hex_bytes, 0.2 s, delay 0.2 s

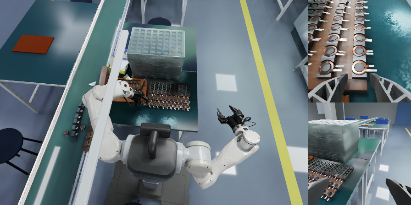R 450 984 511, -27 26 93, 96 1 28, 82. L -38 1205 676, 71 70 -8, -10 0 -99, 34. Camera 1243, 1 87 49, 100 -2 0

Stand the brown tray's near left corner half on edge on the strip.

8008008008008008000007F98018177FB80A7FCE30
